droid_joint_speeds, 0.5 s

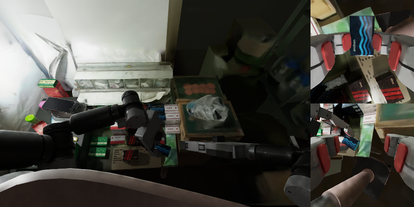R joints -96 97 -145 134 -3 -102 -147, 351 -102 209, 28 51 -82, 32 -85 -42, 106. L joints -113 -108 149 -66 -22 79 40, 346 41 74, -4 -30 -95, -98 19 -2, 44. Torso joints 210. Base. Head 12 54. Camera 79 17 878, 56 12 -82, 21 -98 0

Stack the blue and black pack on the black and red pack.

[0.00, 0.00, 0.00, 0.00, 0.00, 0.00, 0.00, 0.00, 0.36, 0.54, -0.09, -1.30, 0.08, 0.63, -0.27, 0.59, 0.000, 0.000, 0.000, -0.004, 0.00, 0.00]
